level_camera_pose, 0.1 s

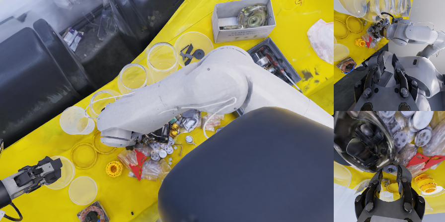R -105 960 83, 9 100 -3, -11 -2 -99, 39. L -263 687 -9, 70 54 46, 45 -84 30, 17. Camera 979, 0 98 17, 100 0 0
R474740271509600497489498401039 L434672248570554546545416530017

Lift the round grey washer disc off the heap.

R474734271509600497488498401000 L434672248570554547545416530016
